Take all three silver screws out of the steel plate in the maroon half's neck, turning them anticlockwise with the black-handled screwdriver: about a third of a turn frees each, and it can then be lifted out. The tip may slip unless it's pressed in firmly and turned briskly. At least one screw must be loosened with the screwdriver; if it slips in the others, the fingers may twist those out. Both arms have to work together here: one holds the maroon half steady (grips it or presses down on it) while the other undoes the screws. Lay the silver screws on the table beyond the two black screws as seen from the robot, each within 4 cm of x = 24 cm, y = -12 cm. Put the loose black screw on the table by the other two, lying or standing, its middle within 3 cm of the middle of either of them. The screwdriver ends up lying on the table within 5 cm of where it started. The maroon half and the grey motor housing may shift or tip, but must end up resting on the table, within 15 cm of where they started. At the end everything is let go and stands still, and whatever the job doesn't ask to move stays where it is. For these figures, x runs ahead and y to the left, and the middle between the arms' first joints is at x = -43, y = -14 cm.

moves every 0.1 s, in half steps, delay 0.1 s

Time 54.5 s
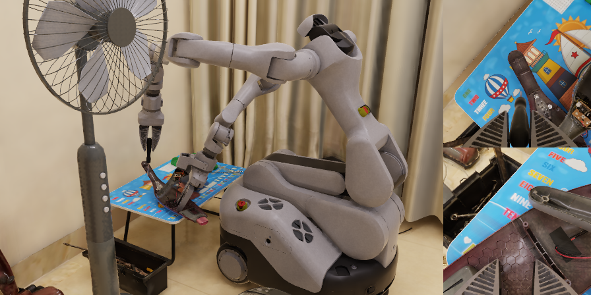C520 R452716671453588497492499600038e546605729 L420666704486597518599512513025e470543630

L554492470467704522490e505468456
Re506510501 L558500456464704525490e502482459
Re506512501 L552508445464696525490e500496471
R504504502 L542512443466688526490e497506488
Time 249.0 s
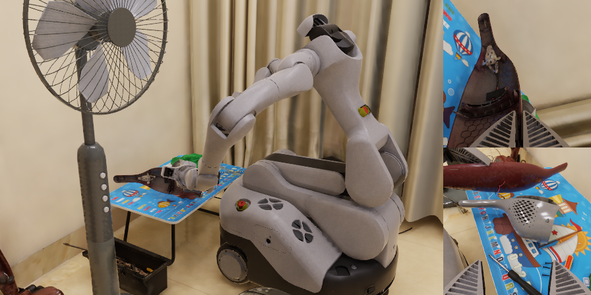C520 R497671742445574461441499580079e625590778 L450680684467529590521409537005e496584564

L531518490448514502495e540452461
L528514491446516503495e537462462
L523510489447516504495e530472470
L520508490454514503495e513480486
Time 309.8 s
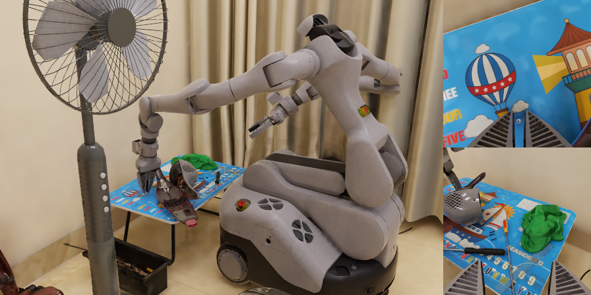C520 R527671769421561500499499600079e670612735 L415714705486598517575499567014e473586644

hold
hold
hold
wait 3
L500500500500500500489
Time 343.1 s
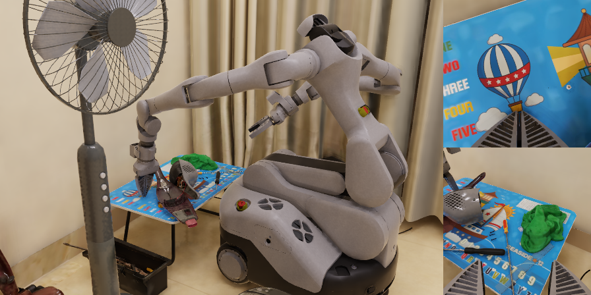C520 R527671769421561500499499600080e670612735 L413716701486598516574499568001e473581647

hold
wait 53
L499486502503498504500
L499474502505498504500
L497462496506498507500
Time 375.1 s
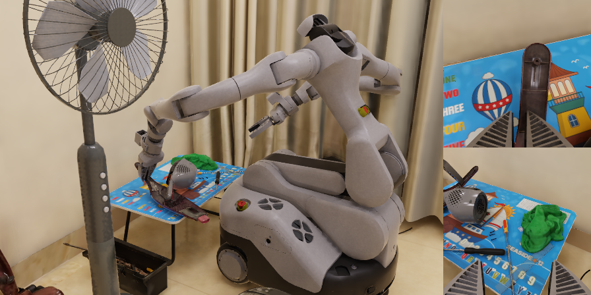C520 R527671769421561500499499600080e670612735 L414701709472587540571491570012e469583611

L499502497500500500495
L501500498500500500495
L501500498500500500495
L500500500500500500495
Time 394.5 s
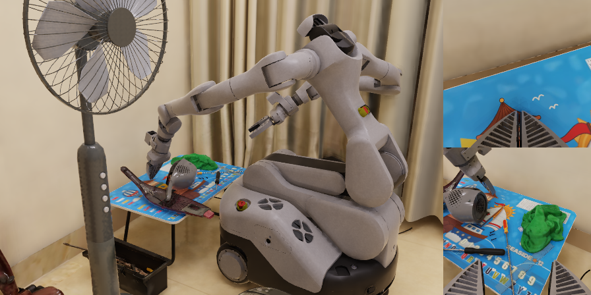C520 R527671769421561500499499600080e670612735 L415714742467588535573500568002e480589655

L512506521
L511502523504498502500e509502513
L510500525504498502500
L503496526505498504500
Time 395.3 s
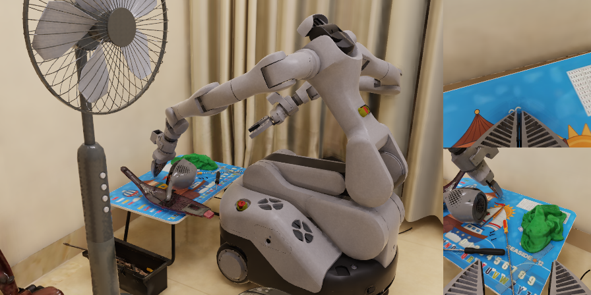C520 R527671769421561500499499600080e670612735 L419715751463585538571500571002e483592659

L519502520502494501500e510512507
L517502517
L515504511502496501500
L506502507
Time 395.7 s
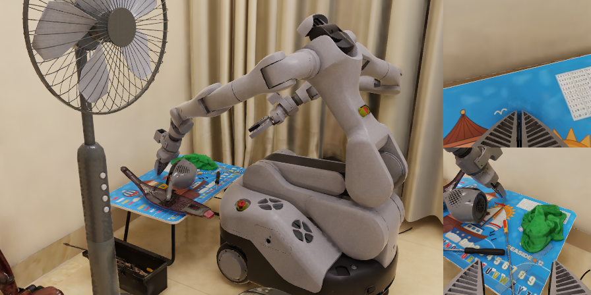C520 R527671769421561500499499600080e670612735 L421714754461584537568500573002e485593661

L508504506
L508502506
L509502509500496500500
L507502508
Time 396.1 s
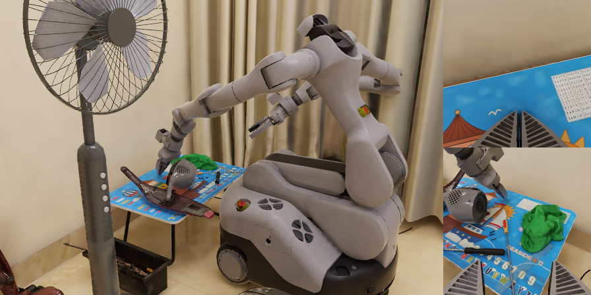C520 R527671769421561500499499600080e670612735 L422714756459584537567500574002e486593662

L509502509
L505502504
L504500502
hold
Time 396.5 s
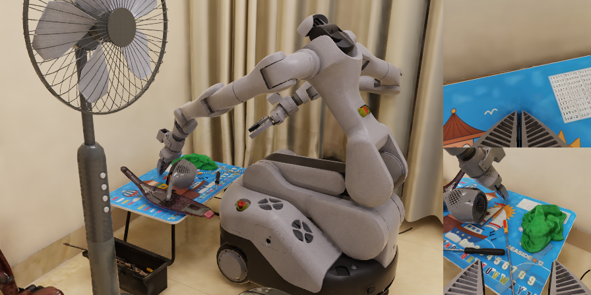C520 R527671769421561500499499600080e670612735 L423715757459584537567500575002e487593663

hold
hold
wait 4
L506500505500496500500
L515500509
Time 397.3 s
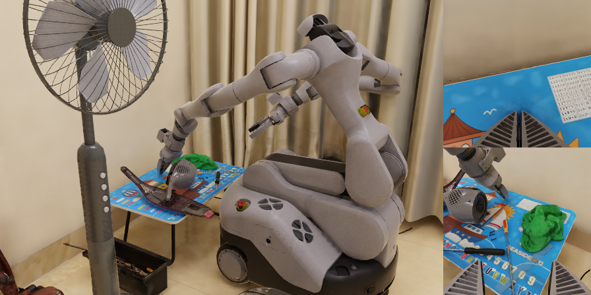C520 R527671769421561500499499600080e670612735 L423715757459584536566500576002e487594663

L525500514501496498500
L526502510499496497500
L527502508497496496500
L529500509497496496500
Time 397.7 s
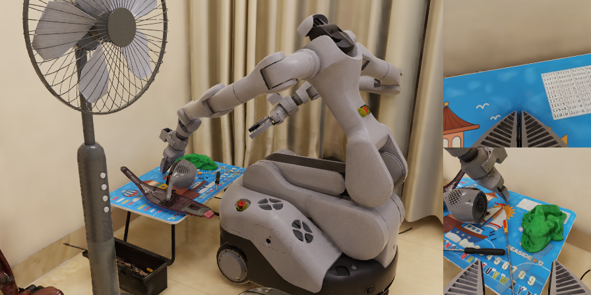C520 R527671769421561500499499600080e670612735 L427715758459584534563499577002e488594664

L527500508497496496500
L527500508497496496500
L520502505
L518500504498498499500
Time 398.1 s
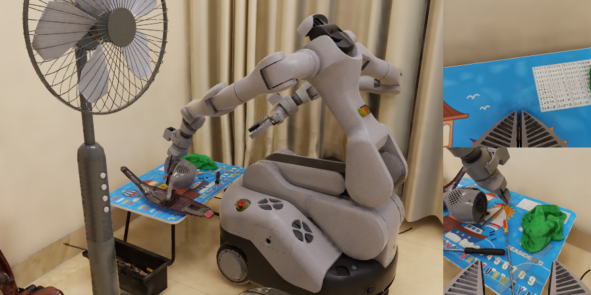C520 R527671769421561500499499600080e670612735 L432715760459586532561499579002e490594666

L517502501
L519502507499498497500
L510502502
L511498505
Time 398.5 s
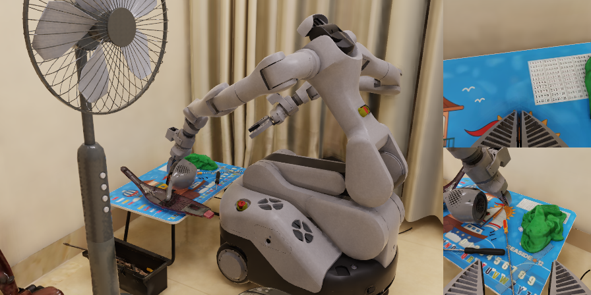C520 R527671769421561500499499600080e670612735 L434715760460586530559500581002e491594667

L511496505498498499500
L510500502
L507500503e505500504
L503500504
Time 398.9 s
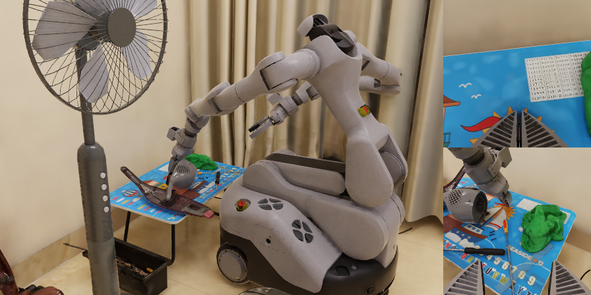C520 R527671769421561500499499600080e670612735 L436715760460587529558500581002e492594668

L504506500
L504506500
hold
hold
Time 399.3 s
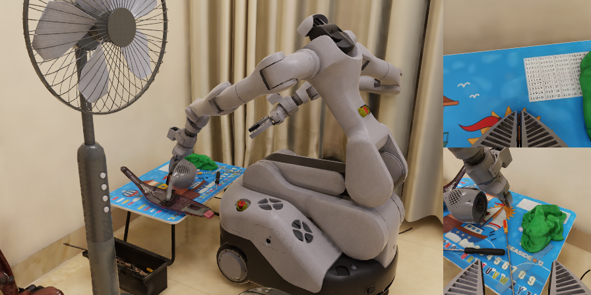C520 R527671769421561500499499600080e670612735 L436715761460587529558499582002e493594669

hold
hold
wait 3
L500502500
hold
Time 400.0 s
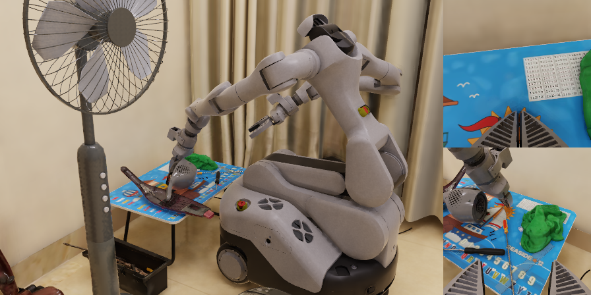C520 R527671769421561500499499600080e670612735 L436716760460587529558500581002e493594669

L499502502
L499500502501500498514
L499498502500500500514e497500496
L499500502502500501510
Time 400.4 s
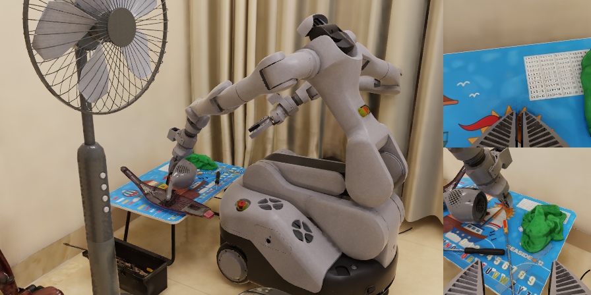C520 R527671769421561500499499600080e670612735 L436716760460587528558500581009e494593670

L500500500500500500500
L500500500500500500500
hold
hold
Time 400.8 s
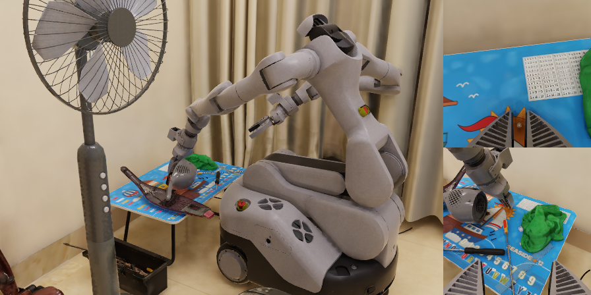C520 R527671769421561500499499600080e670612735 L437716761460587529559500581015e494593670

hold
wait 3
L500494500
L500488500
L501472503
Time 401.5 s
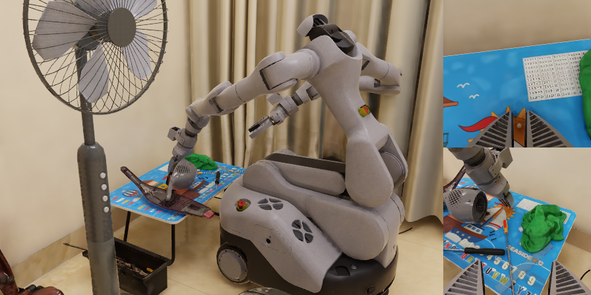C520 R527671769421561500499499600080e670612735 L436715761460587529559500581015e493594669

L502460501
L501442503
L504432502
L513424500498500495500
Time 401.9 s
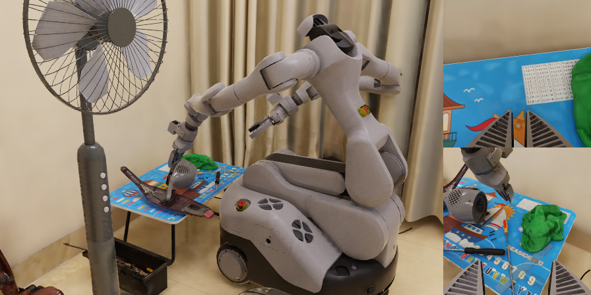C520 R527671769421561500499499600080e670612735 L437706761460587529559500581015e487593663

L520422496495500491500
L532420488493502488540
L543422485489502486540
L548424483488500483540
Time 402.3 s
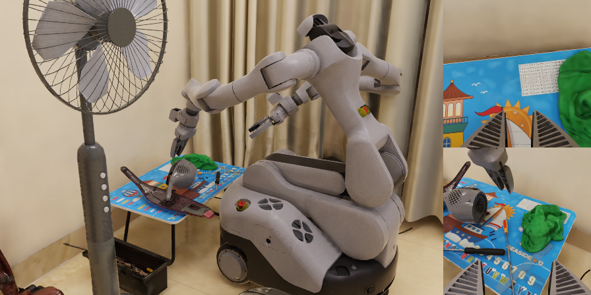C520 R527671769421561500499499600080e670612735 L448693758470592523560499580050e483585661

L524402482487496485540e502346538
L509394491492496489540e512366532
L506402501494498493540e519398526
L502438510498500499528
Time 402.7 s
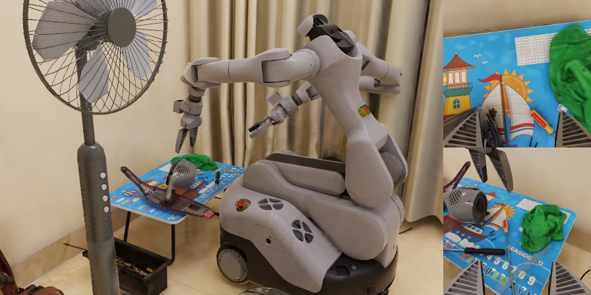C520 R527671769421561500499499600080e670612735 L454682753480597515558500581099e483567666

L498472510501502503514
L498494504
hold
L496496503
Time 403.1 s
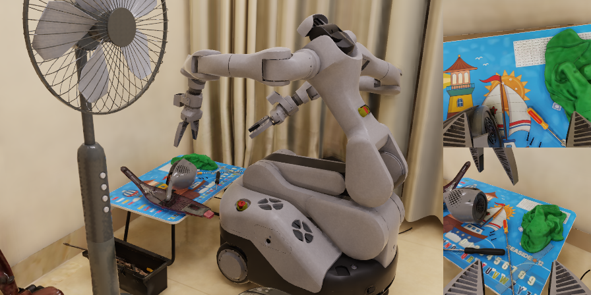C520 R527671769421561500499499600080e670612735 L455676754480597515558500581119e484562667

L497498501
hold
hold
hold
hold
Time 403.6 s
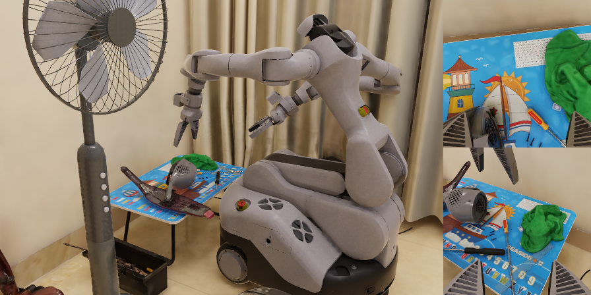C520 R527671769421561500499499600080e670612735 L454676754479597515558500581119e484562667

hold
hold
hold
hold
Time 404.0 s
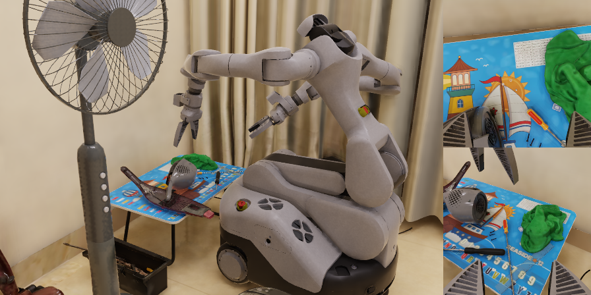C520 R527671769421561500499499600080e670612735 L454676754479597515558500581119e484562667

hold
hold
hold
hold
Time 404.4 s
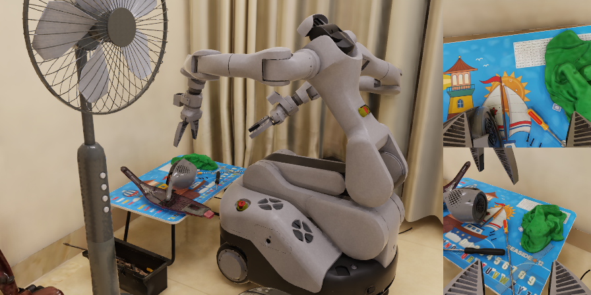C520 R527671769421561500499499600080e670612735 L454676754479597515558500581119e484562667

hold
hold
